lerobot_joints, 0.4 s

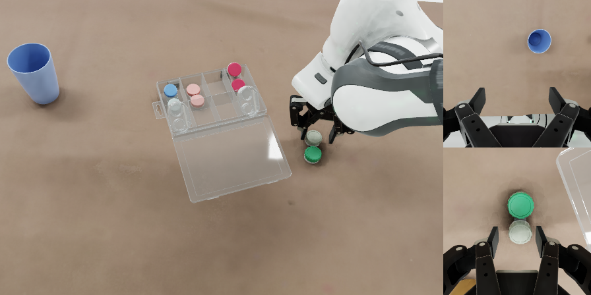R joints -47 20 69 -130 -27 135 -132, 486 -206 25, -1 0 -100, 11 99 0, 52. L joints 1 -4 -3 -93 0 87 2, 522 417 356, -4 0 -100, -2 -100 0, 87. Camera 6 -5 711, 54 -2 -84, 4 -100 5
{"right_j1.pos": -46.5, "right_j2.pos": 20.4, "right_j3.pos": 68.9, "right_j4.pos": -130.1, "right_j5.pos": -26.6, "right_j6.pos": 135.3, "right_j7.pos": -132.3, "right_grip.pos": 59, "left_j1.pos": 0.5, "left_j2.pos": -4.4, "left_j3.pos": -3.3, "left_j4.pos": -93.0, "left_j5.pos": 0.1, "left_j6.pos": 87.1, "left_j7.pos": 1.6, "left_grip.pos": 99}

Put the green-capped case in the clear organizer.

{"right_j1.pos": -43.2, "right_j2.pos": 22.6, "right_j3.pos": 66.0, "right_j4.pos": -129.0, "right_j5.pos": -29.4, "right_j6.pos": 135.6, "right_j7.pos": -130.0, "right_grip.pos": 58, "left_j1.pos": 0.5, "left_j2.pos": -4.4, "left_j3.pos": -3.3, "left_j4.pos": -93.0, "left_j5.pos": 0.1, "left_j6.pos": 87.1, "left_j7.pos": 1.6, "left_grip.pos": 100}
